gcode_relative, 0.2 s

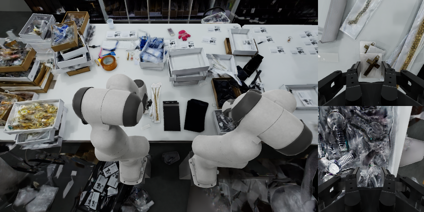R 246 -450 74, -13 -4 -99, -98 -16 14, 42. L 342 178 62, 0 -1 -100, 44 -90 1, 41. Camera -164 43 1113, 45 2 -89, 3 -100 -1

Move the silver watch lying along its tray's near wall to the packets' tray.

T1 G91 G1 X-1.6 Y-0.4 Z-9.1
T2 G91 G1 X12.8 Y31.8 Z18.9 A0.1 B-0.2 C-7.0 S0.8
